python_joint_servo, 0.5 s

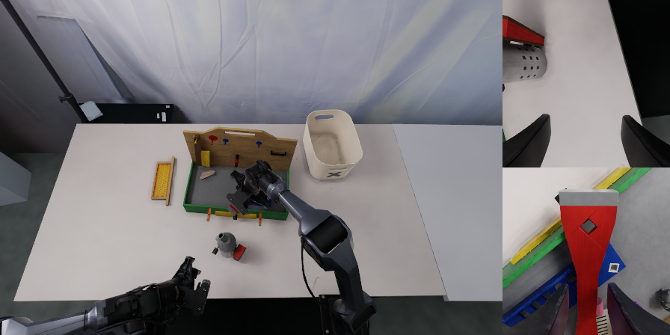R joints 36 125 -97 5 58 -104, 374 -13 85, 13 13 -98, 68 71 18, 32. L joints -71 51 -22 12 47 32, 85 150 117, 26 -27 -93, -89 30 -34, 61. Camera -7 -1 988, 48 -3 -88, -2 -100 2
right.servo_j([0.633, 2.176, -1.693, 0.089, 1.020, -1.817])
right.gripper.move(0.032)
left.servo_j([-1.244, 0.897, -0.387, 0.206, 0.825, 0.566])
left.gripper.move(0.061)

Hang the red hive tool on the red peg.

right.servo_j([0.635, 2.195, -1.684, 0.090, 0.990, -1.812])
right.gripper.move(0.033)
left.gripper.move(0.062)
